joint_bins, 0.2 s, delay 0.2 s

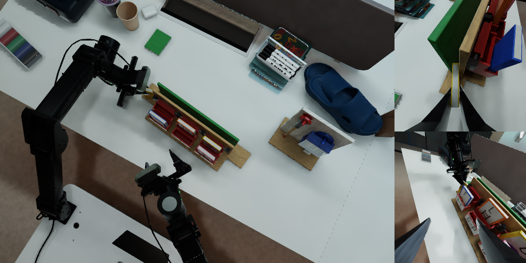R joints 56 95 47 29 7 -20, 293 84 141, 62 71 -34, 78 -52 34, 83. L joints 8 128 110 -63 45 83, 473 247 78, 18 -69 -70, -97 -24 -1, 11. Camera 248 -73 1126, 17 10 -98, 48 -87 0

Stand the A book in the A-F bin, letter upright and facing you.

128 128 128 129 128 127 243 129 128 128 127 128 129 0
